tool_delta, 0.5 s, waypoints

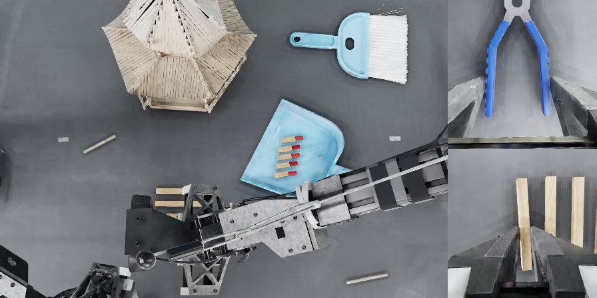R -70 790 75, -40 92 0, -1 0 100, 7. L -148 786 -40, 32 95 -5, -18 1 -98, 52. Camera 809, -1 96 27, 100 1 0

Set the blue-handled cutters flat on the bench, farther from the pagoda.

R502500498500501500493 L502502502499501500497
